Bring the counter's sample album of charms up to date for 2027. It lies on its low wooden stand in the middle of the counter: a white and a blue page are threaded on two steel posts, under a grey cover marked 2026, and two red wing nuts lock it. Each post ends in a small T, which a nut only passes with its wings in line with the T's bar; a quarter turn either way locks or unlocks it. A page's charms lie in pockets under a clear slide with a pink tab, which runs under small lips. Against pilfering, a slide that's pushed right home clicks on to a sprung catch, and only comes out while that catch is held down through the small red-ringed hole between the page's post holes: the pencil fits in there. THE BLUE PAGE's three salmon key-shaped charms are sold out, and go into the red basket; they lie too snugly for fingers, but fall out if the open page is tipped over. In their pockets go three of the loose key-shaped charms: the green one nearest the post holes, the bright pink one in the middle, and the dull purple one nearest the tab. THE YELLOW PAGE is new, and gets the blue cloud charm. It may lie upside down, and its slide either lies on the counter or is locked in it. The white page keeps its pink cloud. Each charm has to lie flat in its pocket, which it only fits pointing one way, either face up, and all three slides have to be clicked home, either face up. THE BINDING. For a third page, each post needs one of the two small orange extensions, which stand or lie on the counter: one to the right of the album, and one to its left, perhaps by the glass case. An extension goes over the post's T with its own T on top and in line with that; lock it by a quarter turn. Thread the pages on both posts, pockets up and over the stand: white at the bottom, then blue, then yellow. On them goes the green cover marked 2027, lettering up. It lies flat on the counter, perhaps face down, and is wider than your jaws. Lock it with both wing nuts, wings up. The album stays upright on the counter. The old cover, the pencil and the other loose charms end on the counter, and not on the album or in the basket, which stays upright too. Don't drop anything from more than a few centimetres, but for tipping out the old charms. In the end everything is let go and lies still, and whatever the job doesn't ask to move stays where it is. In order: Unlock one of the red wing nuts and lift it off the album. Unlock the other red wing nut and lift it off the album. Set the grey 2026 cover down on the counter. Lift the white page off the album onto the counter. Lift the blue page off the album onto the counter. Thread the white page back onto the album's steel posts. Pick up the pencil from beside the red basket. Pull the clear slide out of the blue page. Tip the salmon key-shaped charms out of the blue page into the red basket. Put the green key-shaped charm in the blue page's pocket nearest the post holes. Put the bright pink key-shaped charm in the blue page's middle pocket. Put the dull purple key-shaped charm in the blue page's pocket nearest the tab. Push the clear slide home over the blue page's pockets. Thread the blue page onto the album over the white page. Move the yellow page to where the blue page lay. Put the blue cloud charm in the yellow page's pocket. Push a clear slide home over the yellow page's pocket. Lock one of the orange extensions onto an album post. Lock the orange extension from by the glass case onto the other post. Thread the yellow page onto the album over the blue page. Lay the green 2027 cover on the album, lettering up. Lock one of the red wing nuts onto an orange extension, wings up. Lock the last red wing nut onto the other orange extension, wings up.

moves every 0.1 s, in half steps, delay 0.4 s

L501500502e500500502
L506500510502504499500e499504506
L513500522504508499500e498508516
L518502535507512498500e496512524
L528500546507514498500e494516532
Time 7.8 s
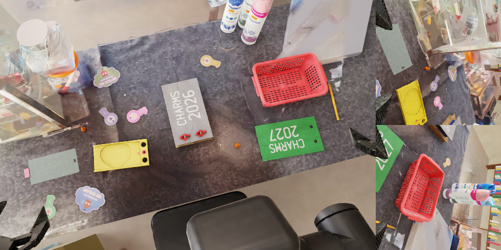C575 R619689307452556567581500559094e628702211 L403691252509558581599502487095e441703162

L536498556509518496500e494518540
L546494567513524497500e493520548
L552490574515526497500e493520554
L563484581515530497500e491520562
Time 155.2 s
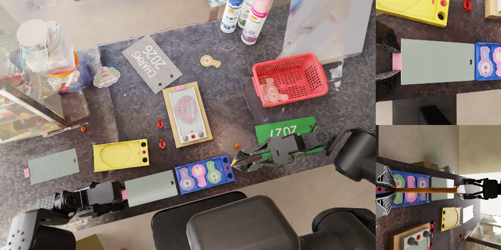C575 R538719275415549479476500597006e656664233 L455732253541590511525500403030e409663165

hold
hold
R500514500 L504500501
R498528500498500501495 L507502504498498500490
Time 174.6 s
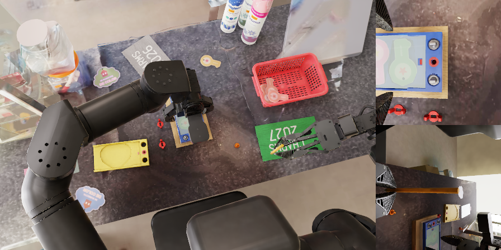C575 R567706283415548478475501597006e654668218 L505728316500600501403500475093e442635267

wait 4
L500474500
L500446500
L486440497500492498500
L475450492502482499500
L441480473500460500500
L416502455500444500500
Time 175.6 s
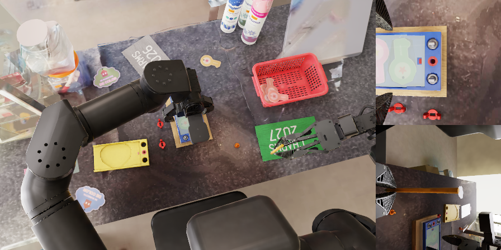C575 R567706283415548478475501597006e654668218 L505725315500600500403500475094e441634266

L392518443500434502500
L390518436498430500500
L388518436498428500500
L389518438500428500500
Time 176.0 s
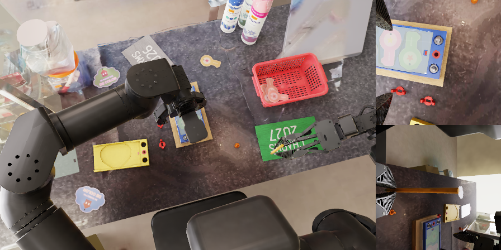C575 R567706283415548478475501597006e654668218 L496718312500600501411501454094e432629259

L392518437500428500500
L390518436499428498500
L401516443499434498500
L409516449498440500500
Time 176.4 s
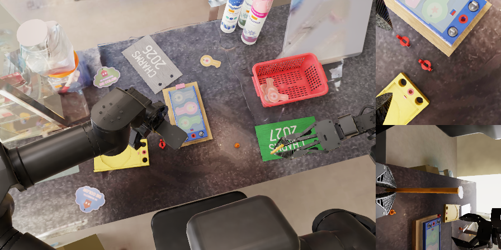C575 R567706283415548478475501597006e654668218 L473722300500600501447500415094e415630244

L435510464500458500500
L457508475500472498500
L481504487500486498500
L495500495
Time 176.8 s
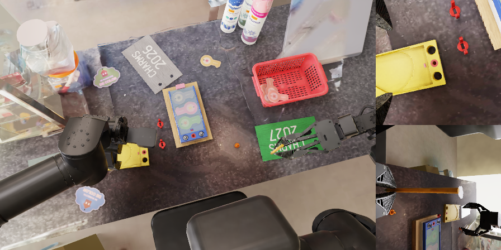C575 R567706283415548478475501597006e654668218 L451726289500600500495500400094e405634228

hold
hold
hold
L500522500
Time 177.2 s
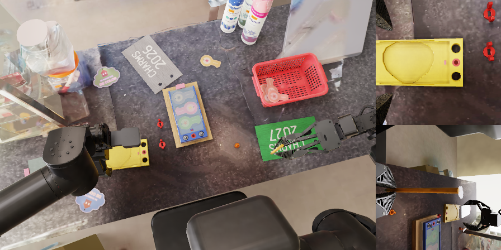C575 R567706283415548478475501597006e654668218 L443728285500600501513501401094e402636220

L502544500
L503548497
L501540494496498499500
L501532496
L500528498
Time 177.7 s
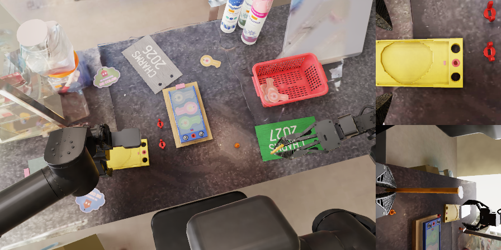C575 R567706283415548478475501597006e654668218 L443730285500600501513501401094e402637221

L500516500
L500506500
hold
hold
